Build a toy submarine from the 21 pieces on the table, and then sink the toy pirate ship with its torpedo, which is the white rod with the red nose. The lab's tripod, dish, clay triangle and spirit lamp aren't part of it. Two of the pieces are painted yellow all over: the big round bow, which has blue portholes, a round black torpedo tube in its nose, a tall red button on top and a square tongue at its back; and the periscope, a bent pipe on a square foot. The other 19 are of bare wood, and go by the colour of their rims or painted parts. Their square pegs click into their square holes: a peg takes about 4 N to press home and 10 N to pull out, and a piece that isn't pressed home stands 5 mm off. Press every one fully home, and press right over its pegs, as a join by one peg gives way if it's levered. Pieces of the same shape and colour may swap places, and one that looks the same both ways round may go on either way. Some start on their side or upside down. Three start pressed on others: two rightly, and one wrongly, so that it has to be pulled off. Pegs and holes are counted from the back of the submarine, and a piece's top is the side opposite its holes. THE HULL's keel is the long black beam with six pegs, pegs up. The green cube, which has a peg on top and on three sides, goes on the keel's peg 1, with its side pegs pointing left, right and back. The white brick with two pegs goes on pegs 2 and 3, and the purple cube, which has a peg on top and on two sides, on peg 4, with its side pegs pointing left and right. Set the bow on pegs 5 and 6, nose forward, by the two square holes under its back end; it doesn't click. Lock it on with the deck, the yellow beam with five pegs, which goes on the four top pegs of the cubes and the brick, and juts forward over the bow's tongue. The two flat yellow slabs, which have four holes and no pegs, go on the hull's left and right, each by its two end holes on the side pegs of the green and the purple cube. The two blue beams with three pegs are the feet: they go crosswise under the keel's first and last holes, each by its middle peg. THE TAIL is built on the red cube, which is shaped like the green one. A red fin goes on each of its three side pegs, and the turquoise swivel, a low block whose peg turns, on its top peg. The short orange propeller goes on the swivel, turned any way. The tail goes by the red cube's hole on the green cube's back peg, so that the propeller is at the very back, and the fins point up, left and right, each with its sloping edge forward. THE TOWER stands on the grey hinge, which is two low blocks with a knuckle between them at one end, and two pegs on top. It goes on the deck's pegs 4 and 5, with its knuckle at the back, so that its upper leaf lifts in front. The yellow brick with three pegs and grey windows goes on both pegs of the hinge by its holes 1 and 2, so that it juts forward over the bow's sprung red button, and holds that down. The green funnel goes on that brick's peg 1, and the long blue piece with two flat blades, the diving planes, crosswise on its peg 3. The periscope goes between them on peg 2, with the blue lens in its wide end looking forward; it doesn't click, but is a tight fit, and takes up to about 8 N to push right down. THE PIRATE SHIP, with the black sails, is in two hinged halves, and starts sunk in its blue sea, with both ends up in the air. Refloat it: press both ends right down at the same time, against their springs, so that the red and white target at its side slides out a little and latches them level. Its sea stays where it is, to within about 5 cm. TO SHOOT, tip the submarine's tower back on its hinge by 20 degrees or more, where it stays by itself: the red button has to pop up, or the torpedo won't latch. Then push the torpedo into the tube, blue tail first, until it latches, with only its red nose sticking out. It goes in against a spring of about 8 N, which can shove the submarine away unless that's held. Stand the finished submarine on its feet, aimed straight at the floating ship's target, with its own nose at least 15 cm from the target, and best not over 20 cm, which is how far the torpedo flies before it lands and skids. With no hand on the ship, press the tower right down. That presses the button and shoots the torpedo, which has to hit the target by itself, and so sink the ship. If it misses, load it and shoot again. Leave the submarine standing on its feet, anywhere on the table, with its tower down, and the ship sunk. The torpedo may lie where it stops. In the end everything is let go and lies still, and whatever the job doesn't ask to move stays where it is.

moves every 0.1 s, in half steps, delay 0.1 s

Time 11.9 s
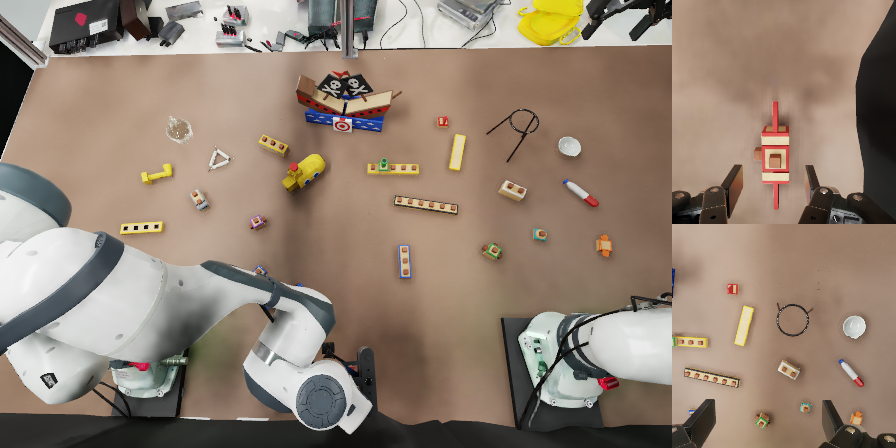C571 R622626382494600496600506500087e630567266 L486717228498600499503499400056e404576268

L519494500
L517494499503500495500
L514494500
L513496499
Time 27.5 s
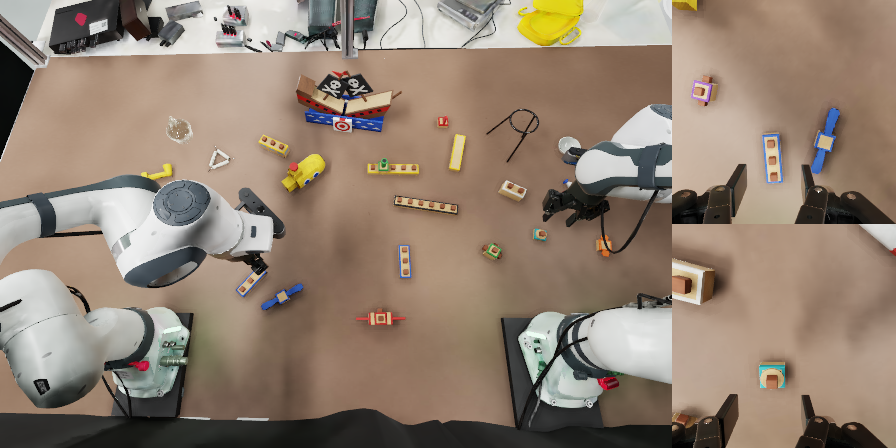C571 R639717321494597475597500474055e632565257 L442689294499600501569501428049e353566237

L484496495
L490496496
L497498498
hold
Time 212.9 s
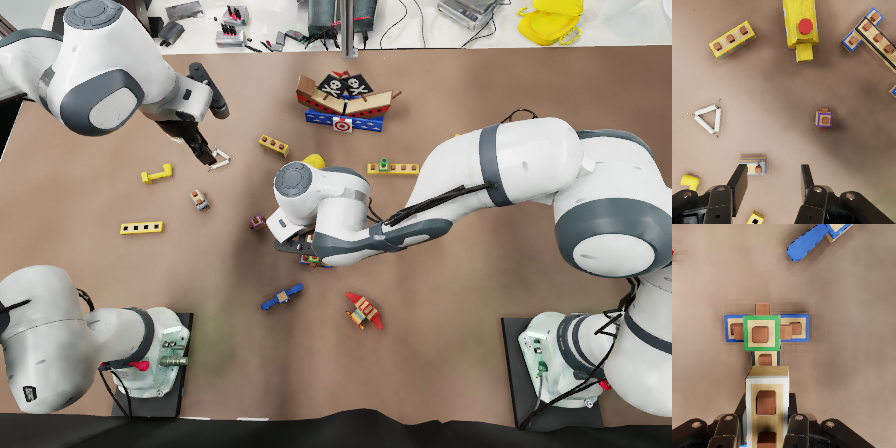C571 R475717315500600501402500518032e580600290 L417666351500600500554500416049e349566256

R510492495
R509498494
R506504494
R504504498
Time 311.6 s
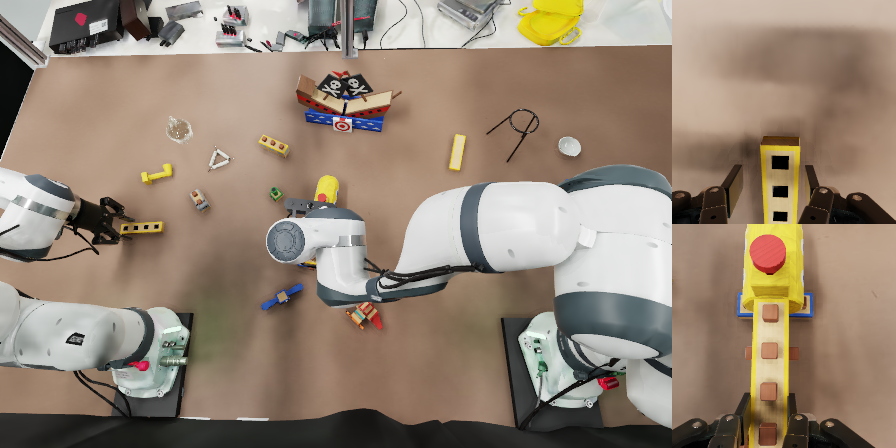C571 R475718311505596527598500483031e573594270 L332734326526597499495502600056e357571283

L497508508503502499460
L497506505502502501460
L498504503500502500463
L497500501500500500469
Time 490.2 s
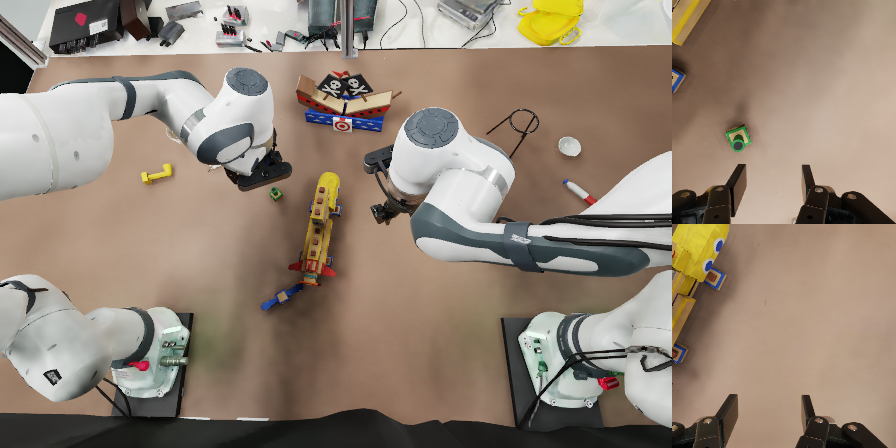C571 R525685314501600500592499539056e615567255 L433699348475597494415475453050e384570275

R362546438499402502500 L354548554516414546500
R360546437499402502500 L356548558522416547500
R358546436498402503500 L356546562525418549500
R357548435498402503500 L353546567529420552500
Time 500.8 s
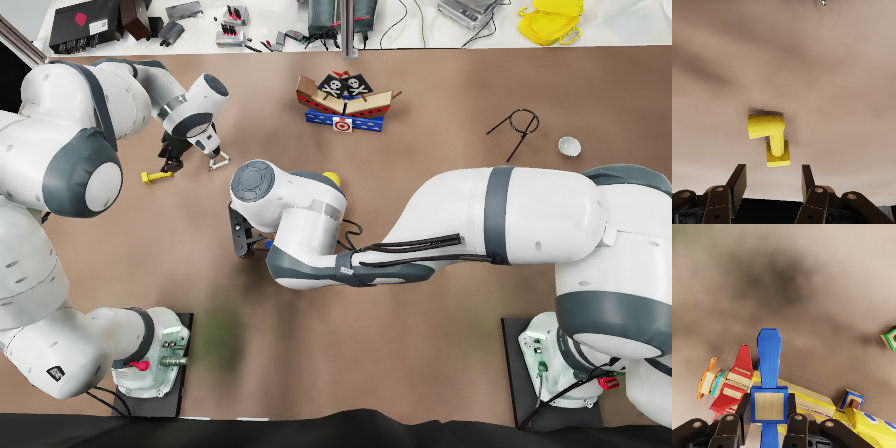C571 R464696308498600503483497599031e574593271 L355720375429567478529500404050e394591305

R582426631491550499490
R576434619491542499490
R568442610493536500490
R549466583492524502490
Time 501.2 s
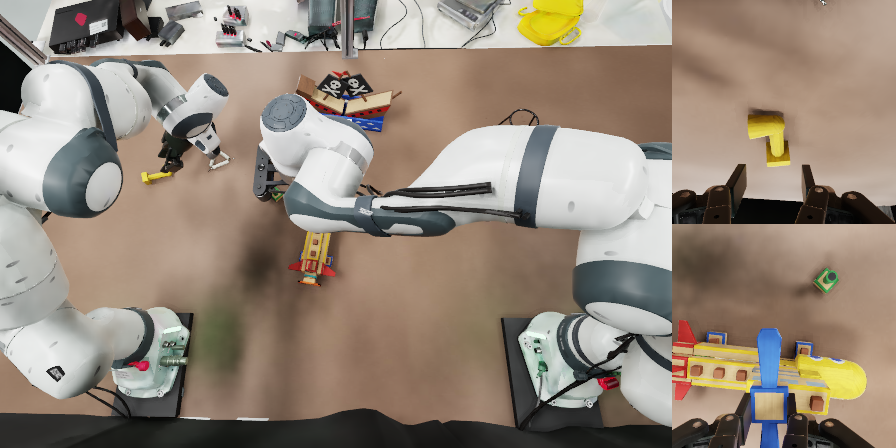C571 R476688331499600503508497600031e580590275 L355720375429567478529500404050e394591305

R534488562492516502490
R517508530492508502490
R502522508492504502490
R493518496492502502490
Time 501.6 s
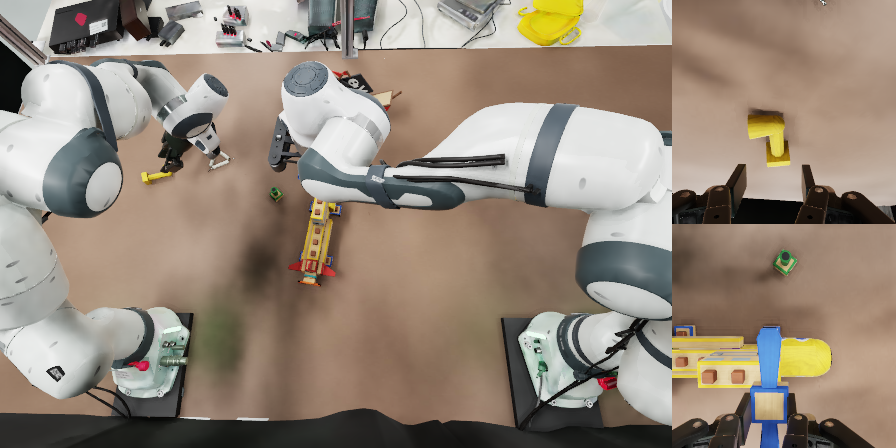C571 R483687342500600503517497599031e582589278 L355720375429567478529500404050e394591305

R487510494493500503490
R485498498493500503490
R485492498495500504490
R485488498495500504490
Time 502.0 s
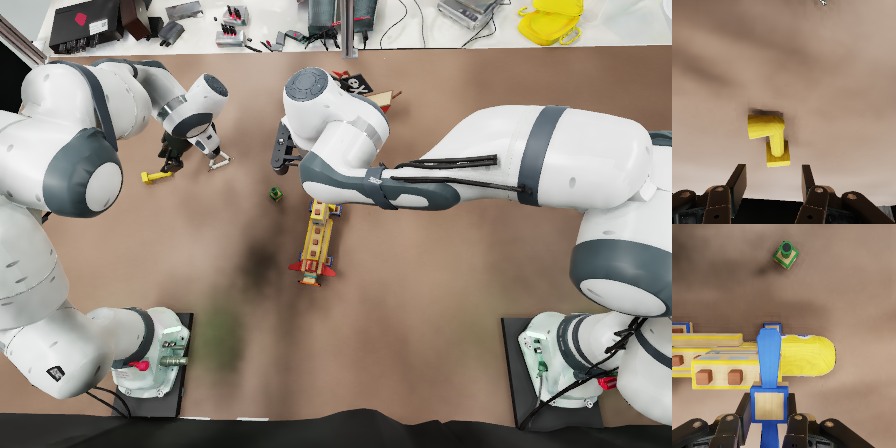C571 R484691341501600502517498599031e581590279 L355720375429567478529500404050e394591305

R485488498495500504490
R486488500
R489490502
R494496501
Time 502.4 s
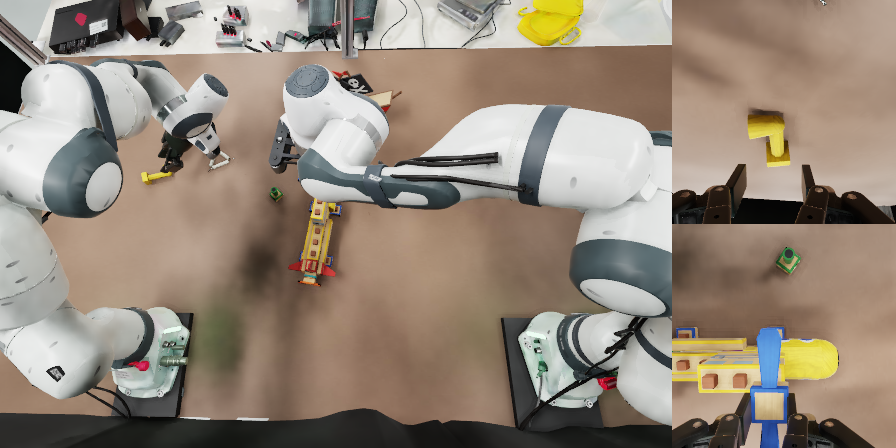C571 R482689341499600500518500598031e581590279 L355720375429567478529500404050e394591305

hold
R503504499
R503504499
hold
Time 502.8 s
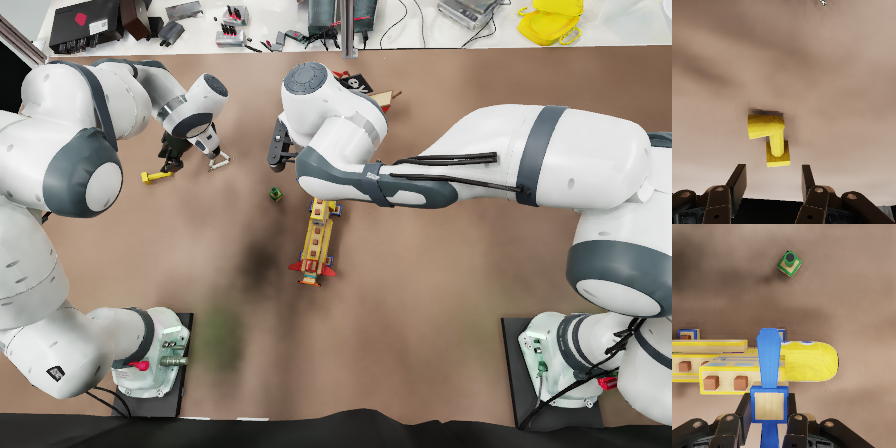C571 R482689341499600500517500598031e581591279 L355720375429567478529500404050e394591305

hold
hold
hold
Re503498499
R500500500e500500500
Re500500500
Re500500500
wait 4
R498508499
R498514496
R498518496501502498490
R496522495
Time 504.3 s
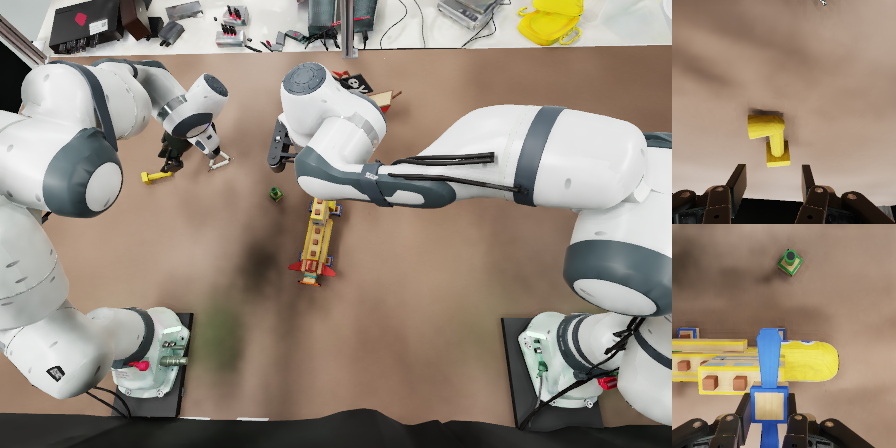C571 R482690341500600499517501599031e580591279 L355720375429567478529500404050e394591305

R497520498
R496518500
R496514502
R495512504
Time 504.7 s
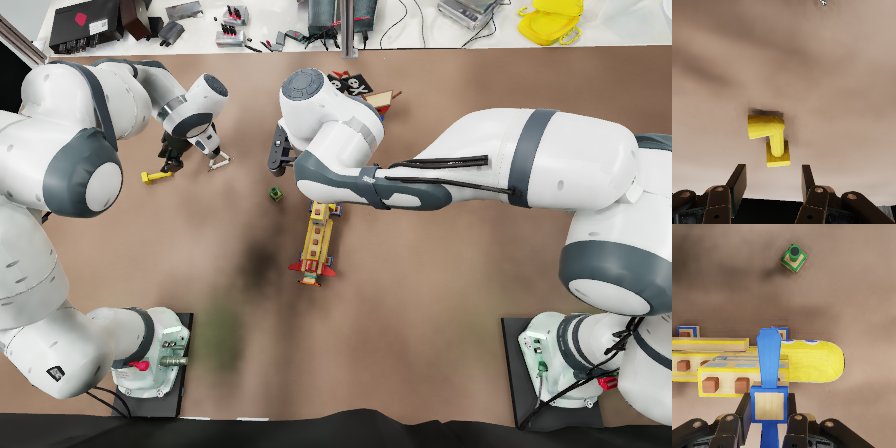C571 R482692340501600499517501599031e580592279 L355720375429567478529500404050e394591305

R495512504
R494512506
R494510506
R494510506
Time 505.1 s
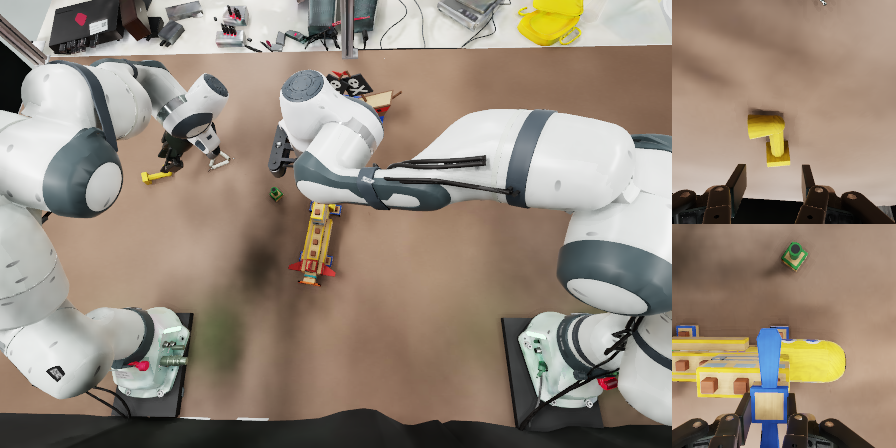C571 R482693340501600498517501599031e579592280 L355720375429567478529500404050e394591305

R494510506
R492508505
R492510505
R492510505
R492510505
R492510505
R494510506
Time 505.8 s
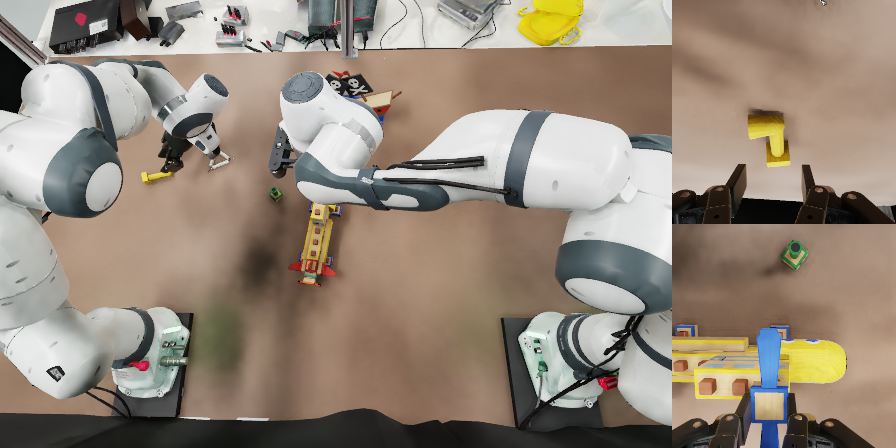C571 R482694340501600498517501599031e579593280 L355720375429567478529500404050e394591305

R495508504
R499508502
R502504501
R504502500
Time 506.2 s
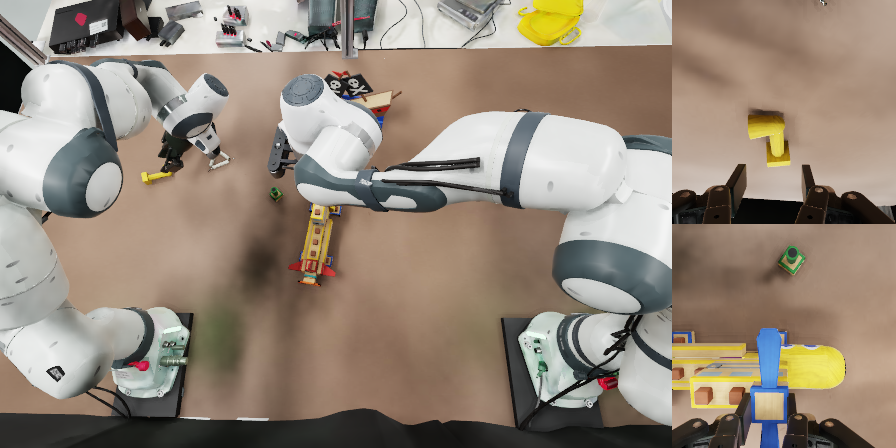C571 R481695340500600499518501598031e579593280 L355720375429567478529500404050e394591305

R504502500
R506504499
R506504499
R507508500
R507510500
R507512500
R507516500
R508518498
R508520498
R508526498
R509532496
R511538498500498496490
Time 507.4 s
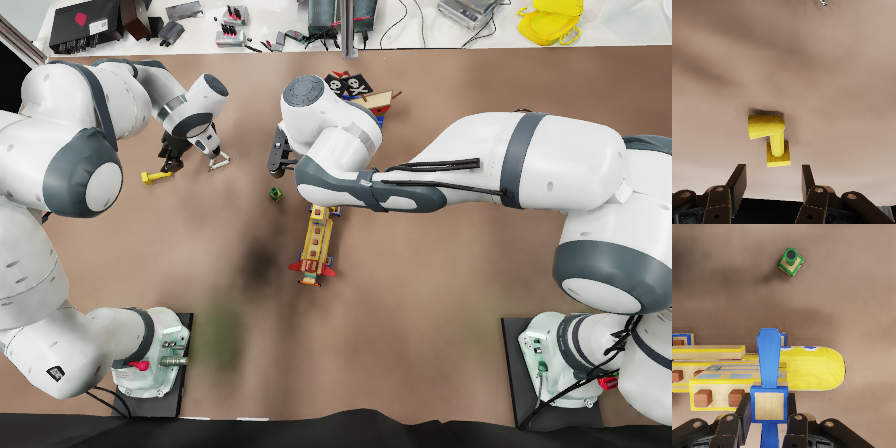C571 R480695341499600500518500598031e579593280 L355720375429567478529500404050e394591305

R511542498
R511548498
R512554496499498494490
R512560496497498493490
R512564496497498493490
R513570494497498493490
R513576494497498493490
R513576494496498491490
R513574494498498489490
R513574494495498490490
R513574494492498490490
R515574495493498493490
R515576495492498497490
R515576495495498497490
R513576494498498496490
R513576494497498493490
R513576494495498492490
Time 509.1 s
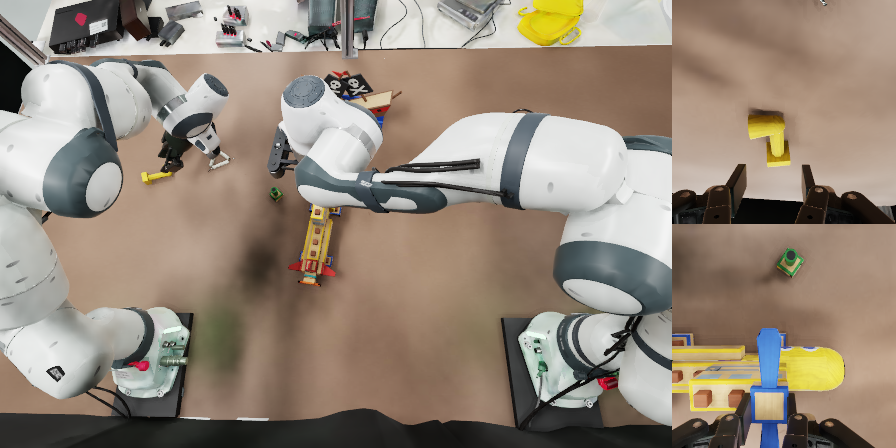C571 R480695341499600500518500598031e579593280 L355720375429567478529500404050e394591305

R513576494495498492490
R513576494495498492490
R513576494495498492490
R513576494495498492490
R513576494495498492490
R513576494495498492490
R513576494495498492490
R513576494495498492490
R509556496497500493490
R507536497498500496490
R503518499499500497490
R500498500500500500490
R500492500
R500486500
R500480500
R500474500
R503466499
R503458499499498497490
R507456497
R509454496499498494490
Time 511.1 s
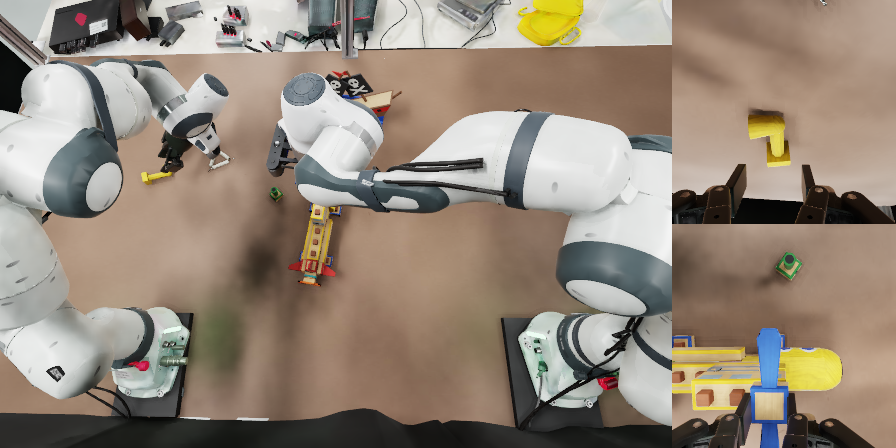C571 R480693341498600501518500598031e579592279 L355720375429567478529500404050e394591305

R509464496
R509472496
R508480498
R508484498
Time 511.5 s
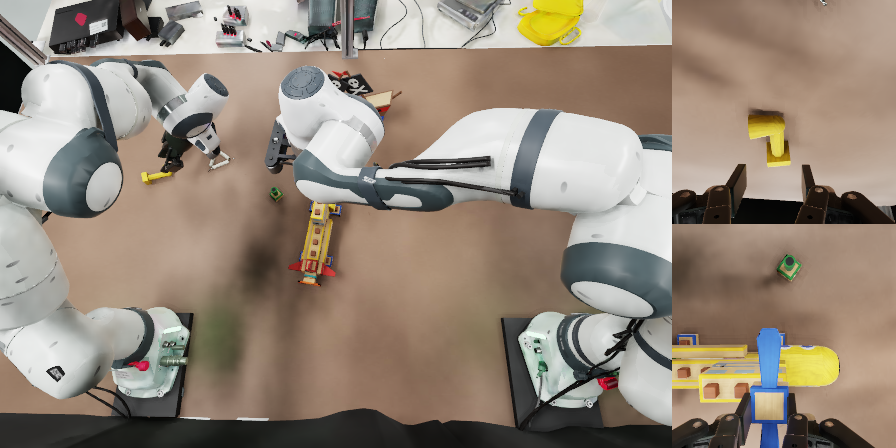C571 R480690341498600501518500598031e580592279 L355720375429567478529500404050e394591305

R508484498
R508484498
R506486499
R504488500
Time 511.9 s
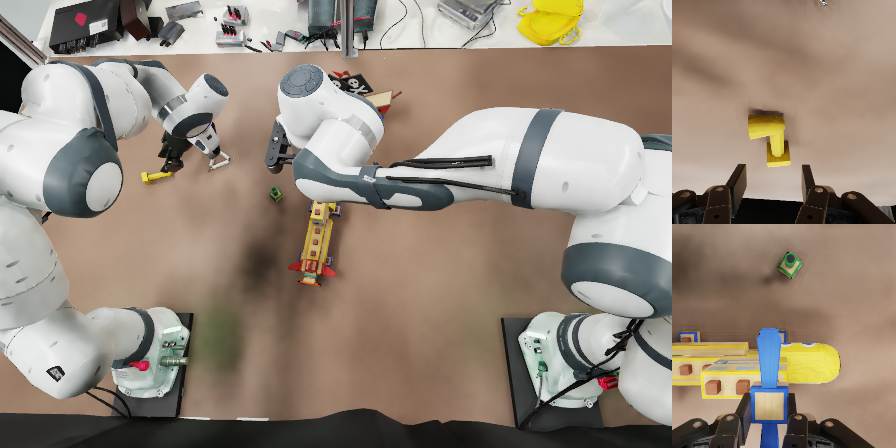C571 R481689340499600500518500598031e580591279 L355720375429567478529500404050e394591305

R502494501
hold
hold
hold
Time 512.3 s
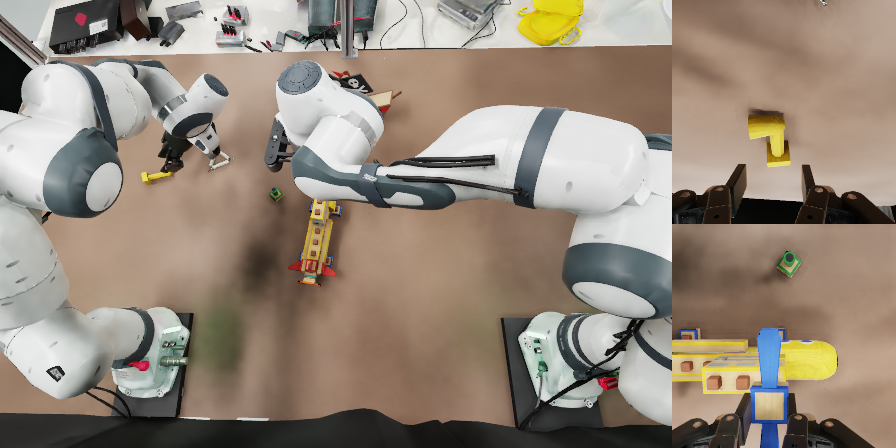C571 R481688341501600500518500598031e580591279 L355720375429567478529500404050e394591305

hold
Re499500502
R500500500e500500500
Re500500500
Re500500500
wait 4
R502508501
R502518501
R502524501501500503490
R500528500
R498528503
R495526504501500506490
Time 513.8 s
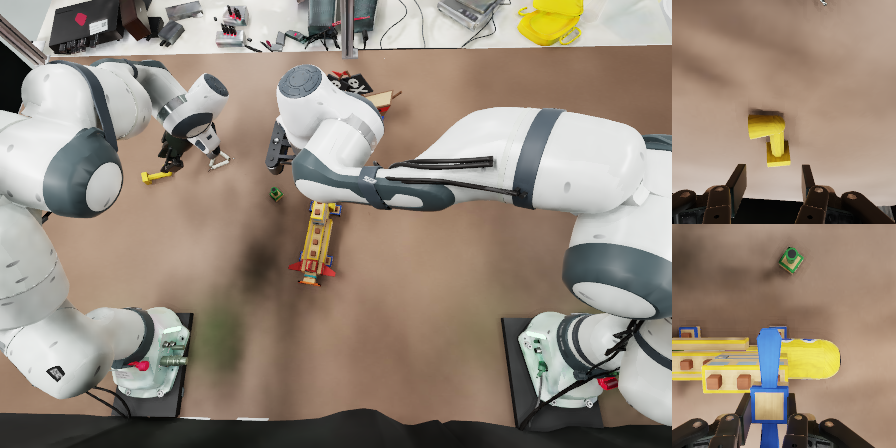C571 R482689340501600500518500598031e580591279 L355720375429567478529500404050e394591305

R494522506
R494522506
R494520506
R494518506
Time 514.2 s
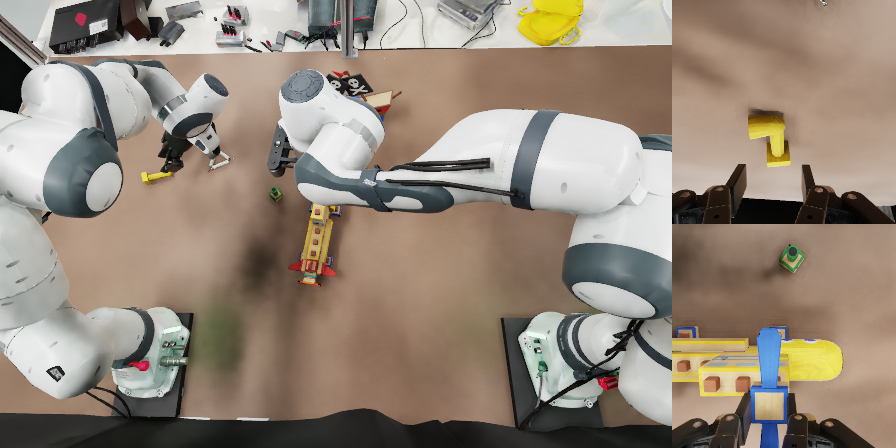C571 R482691340501600500518500598031e580591279 L355720375429567478529500404050e394591305

R493516507
R493516507
R493516507
R493516507
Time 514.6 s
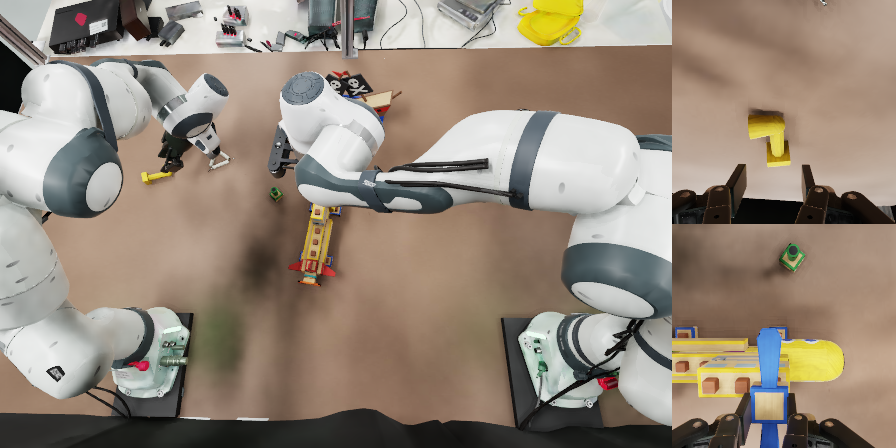C571 R482692340501600500518500598031e580591279 L355720375429567478529500404050e394591305

R493514507
R493514507
R493514507
R494512506
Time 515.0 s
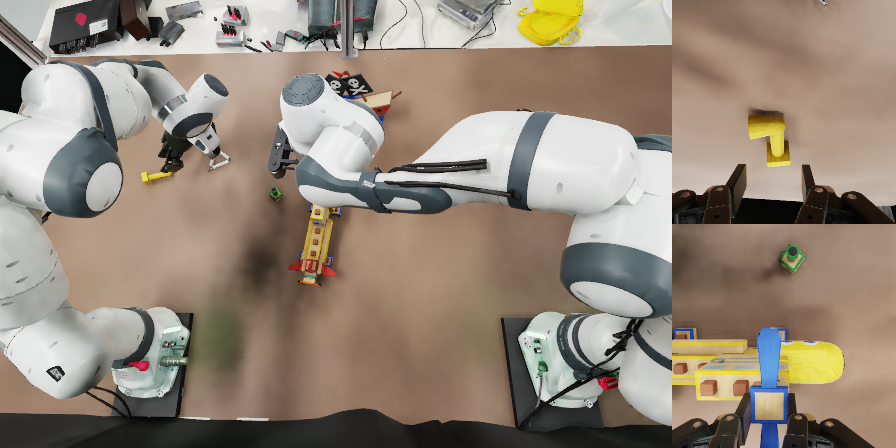C571 R482693340500600501518499598031e580592279 L355720375429567478529500404050e394591305

R498510503
R499506502
R498502499
R499500497
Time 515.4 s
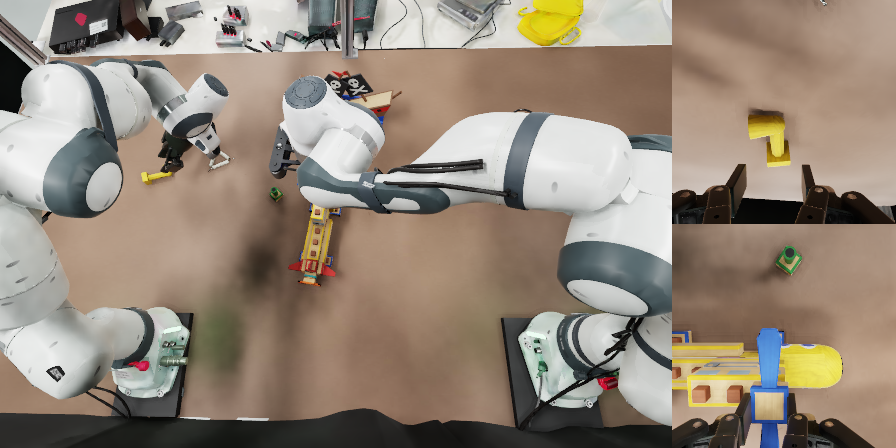C571 R481695341499600501518499598031e579592279 L355720375429567478529500404050e394591305

R498500496
R498502496
R498502496
R498502496
R498504496
R498504496
R498506496
R499510494
R499512494
R500516496
R500518496
R502520494
R502526494
R504530493
R504534493497500498490
R504540493
R505544492
R505548492
R505548492
R505548492
R505548492
R505548492
R505548492
R505548492
R505548492
R505548492
R505548492
R505548492
R504536493
R503524495
R501512498498500499490
R500500500
R500492500
R500486500
R500480500
R500474500
R501466498
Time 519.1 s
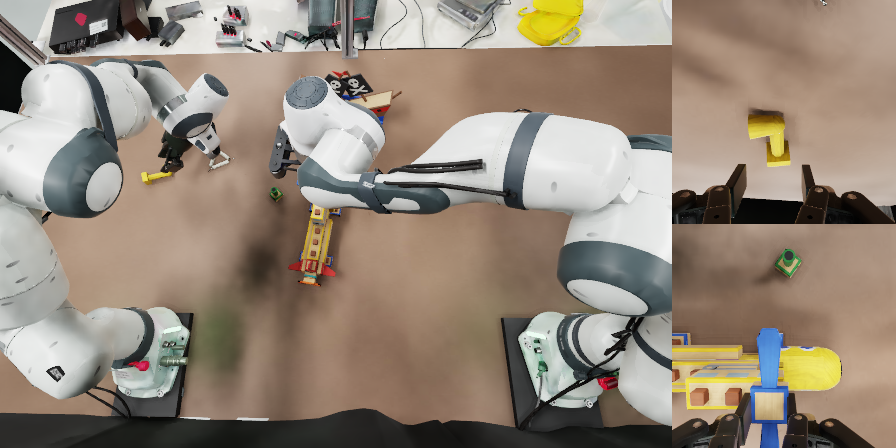C571 R481695341498600502517499598031e579592279 L355720375429567478529500404050e394591305

R503460495
R507456493
R509454489
R509462489
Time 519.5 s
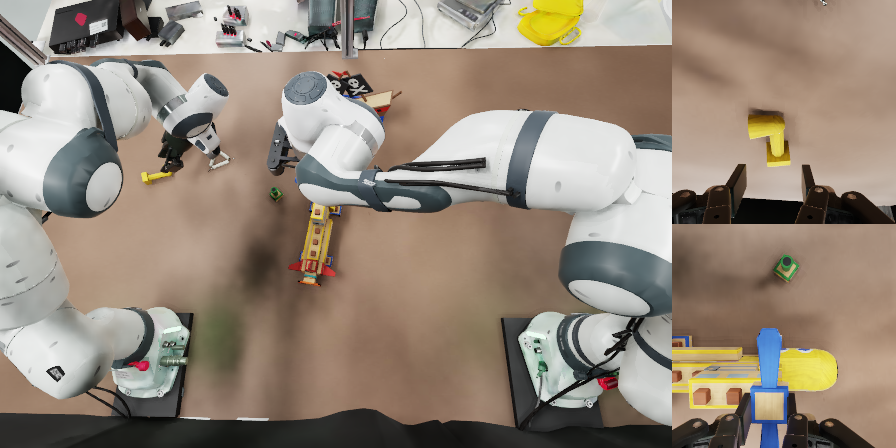C571 R480693342497600502517498598031e580592279 L355720375429567478529500404050e394591305

R508470488
R508478488
R506482490
R506484490495500497490
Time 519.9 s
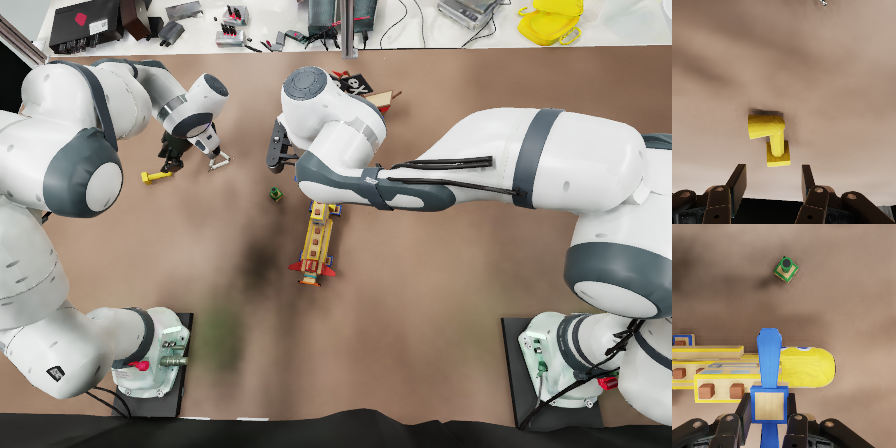C571 R480690342497600502517498598031e580591279 L355720375429567478529500404050e394591305

R506484490
R505484492
R503488495
R502492497
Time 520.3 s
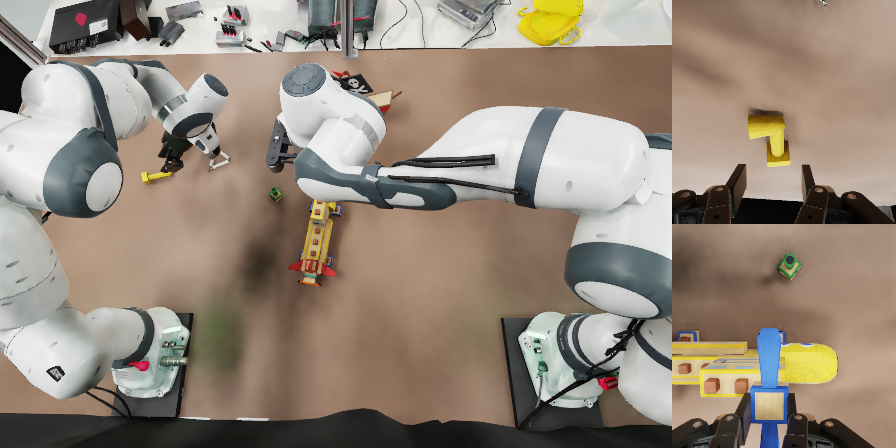C571 R481688341499600500517500598031e580591279 L355720375429567478529500404050e394591305

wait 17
Re500502500
R500500500e500500500
Re500500500
Re500500500
hold
hold
hold
hold
R500508500
R500516500
R500522500
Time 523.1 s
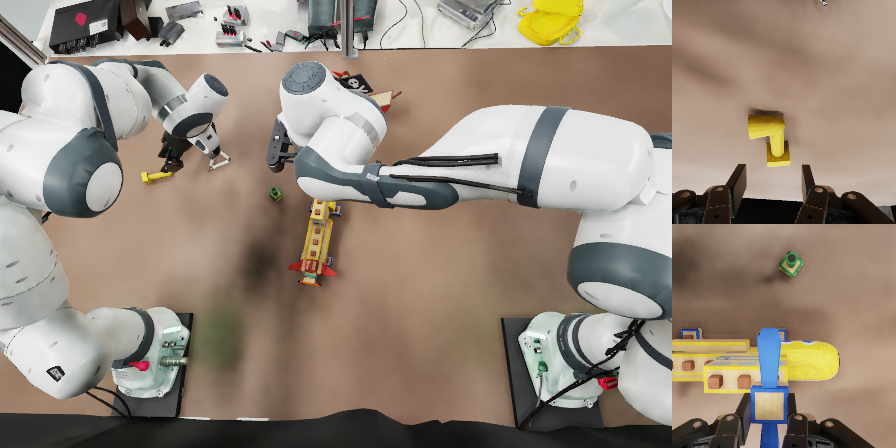C571 R482688340499600500517500598031e581590279 L355720375429567478529500404050e394591305

R499524502
R496522502
R495520504
R495516504
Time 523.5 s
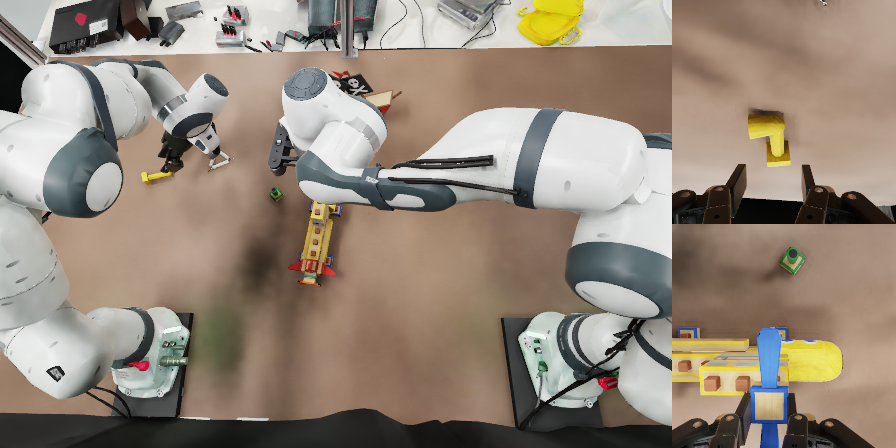C571 R482691340499600500517501598031e580591279 L355720375429567478529500404050e394591305

R495514504
R495512504
R496510502
R496508502
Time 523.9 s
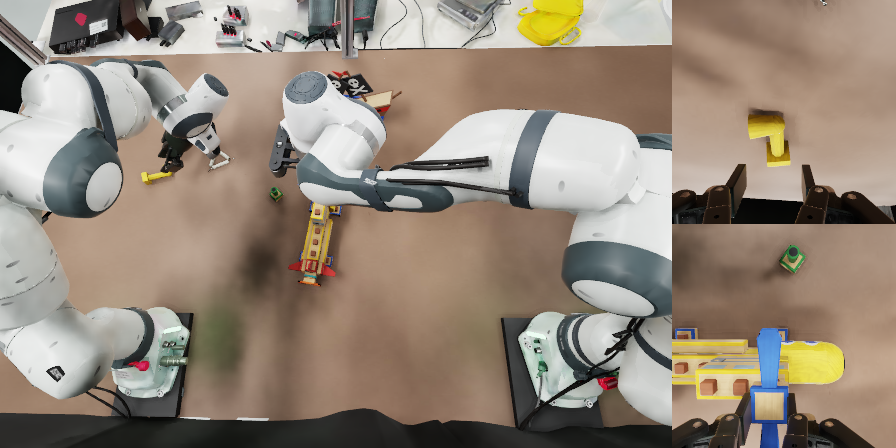C571 R482693340499600499517501598031e580591279 L355720375429567478529500404050e394591305

R496506502
R495506504
R495506504
R496506502
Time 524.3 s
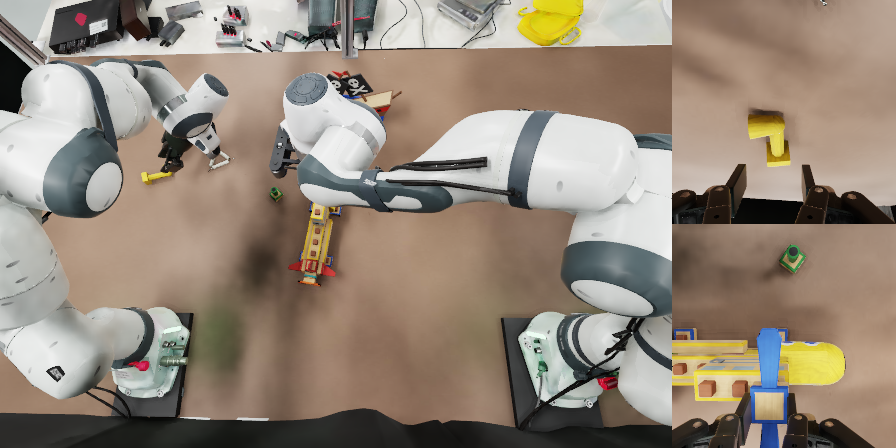C571 R482694340499600500517501598031e580592279 L355720375429567478529500404050e394591305

R498506503
R498504503
R498504503
R498504503
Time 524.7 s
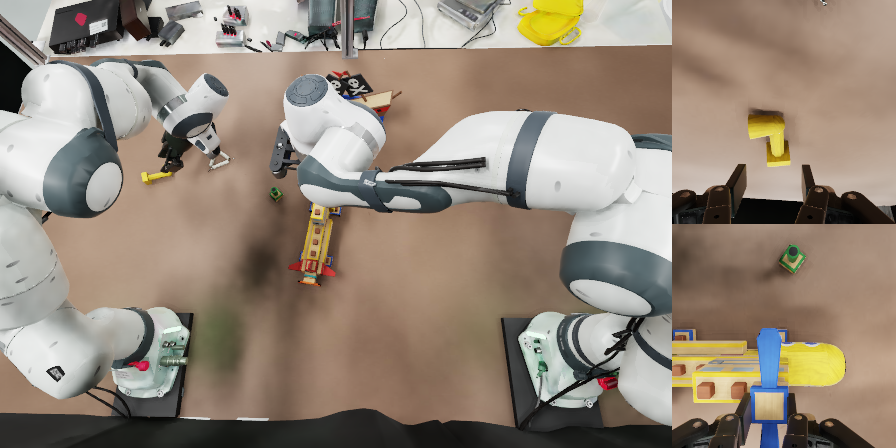C571 R482694340499600500517501598031e580592279 L355720375429567478529500404050e394591305

R498504503
R499504502
R499504502
R499504502
R500504500
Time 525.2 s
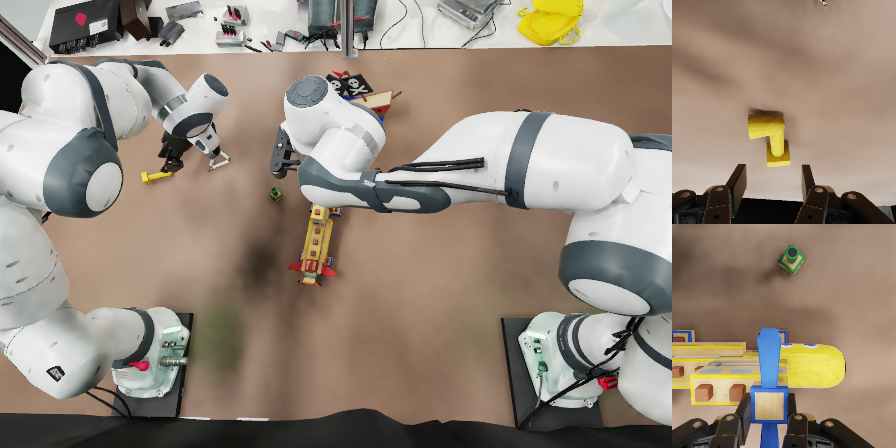C571 R481695340499600500517500598031e580592279 L355720375429567478529500404050e394591305

hold
R500504500
hold
R500504500
R503506499
R503508499
R503510499
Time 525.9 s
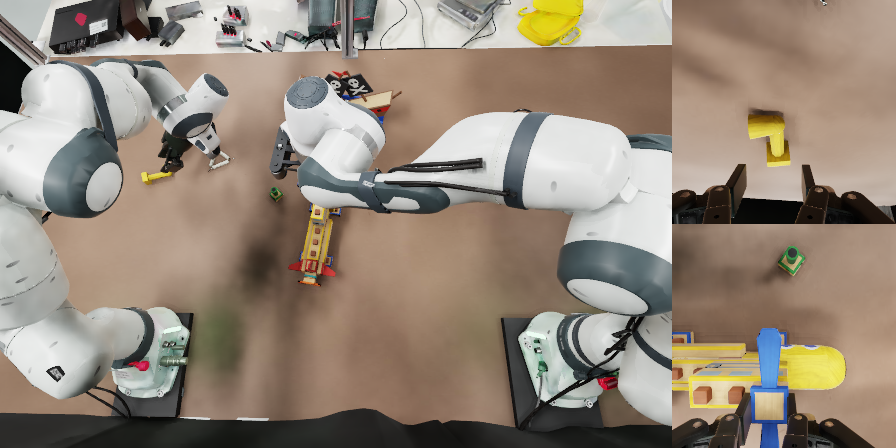C571 R481696340498600500517500598031e579592280 L355720375429567478529500404050e394591305

R503512499
R503512499
R503510499
R504514498
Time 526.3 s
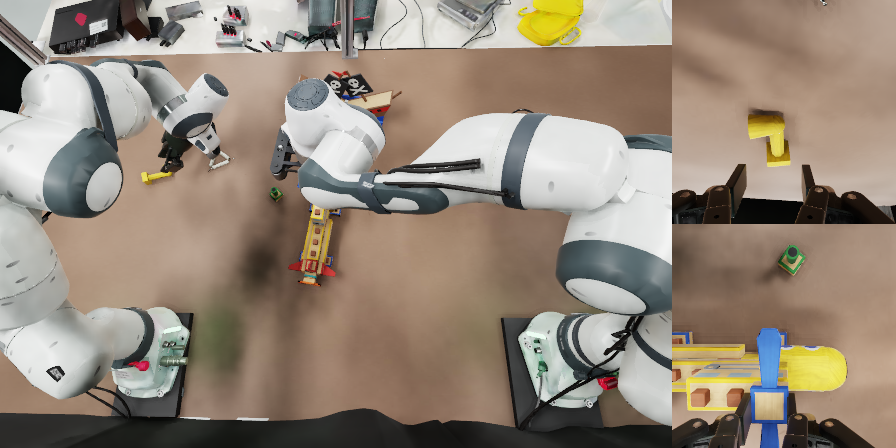C571 R481697340498600500517500598031e579593280 L355720375429567478529500404050e394591305

R504520498
R506524499
R506526499499500497490
R506528499
R506530499
